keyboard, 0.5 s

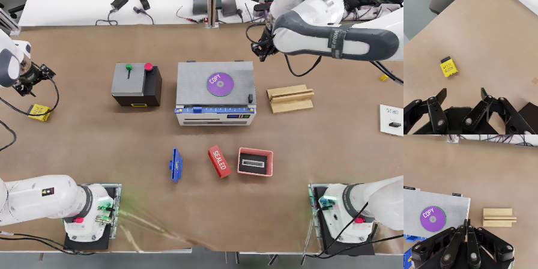R 223 667 540, -3 100 7, 99 2 13, 2. L -701 763 475, -23 97 5, 65 11 75, 85. Camera 938, -2 95 32, 100 2 0

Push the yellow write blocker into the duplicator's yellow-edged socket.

R> a53 f20 s4 i2 L> a37 f40 s13 i3 q8 j1
